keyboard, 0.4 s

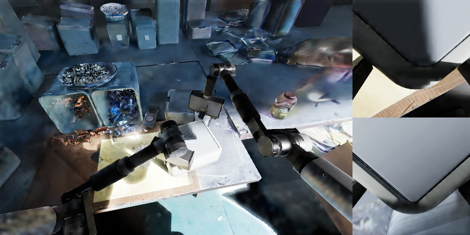R 133 662 555, -6 99 -11, -91 -1 41, 73. L -7 661 320, 4 99 10, 91 0 -41, 68. Base. Head 0 48. Camera 741, 0 75 67, 100 -1 0

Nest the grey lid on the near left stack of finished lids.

R> r1 s2 k1 x1 L> d1 w2
